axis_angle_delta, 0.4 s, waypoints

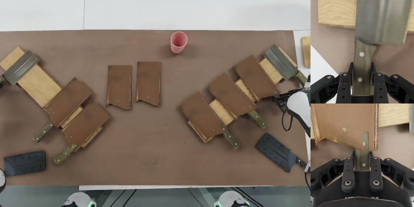R 554 -600 42, 10 6 -99, 49 -87 0, 32. L 640 781 34, 11 -9 -99, -63 -78 0, 32. Camera 436 -8 860, 12 0 -99, -1 -100 0

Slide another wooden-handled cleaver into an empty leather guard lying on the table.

right position: -0.5 0.4 0.0; rotation: -0.79 0.60 -0.12 0.2; gripper: 6.3
left position: 0.0 0.1 -0.1; rotation: -0.46 0.57 0.68 0.8; gripper: 0.0
